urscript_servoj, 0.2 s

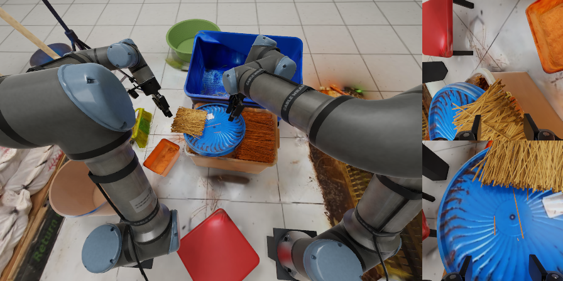R joints -62 -118 -90 -77 119 -71, 523 -39 366, -41 34 -85, 91 14 -38, 63. L joints -73 -119 -86 -102 73 -112, 523 244 356, -48 -44 -76, 54 53 -65, 50. Camera 71 -3 1015, 44 5 -89, 6 -100 -3
servoj([-1.0899, -2.0565, -1.5632, -1.3369, 2.0771, -1.2352]) # right
rq_move(70) # right
servoj([-1.2808, -2.0835, -1.5053, -1.7812, 1.2827, -1.9577]) # left
rq_move(110) # left

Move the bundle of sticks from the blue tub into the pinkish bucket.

servoj([-1.1198, -2.0290, -1.6091, -1.2740, 2.0470, -1.2852]) # right
servoj([-1.2386, -2.0831, -1.5530, -1.7627, 1.1863, -2.0325]) # left
rq_move(112) # left
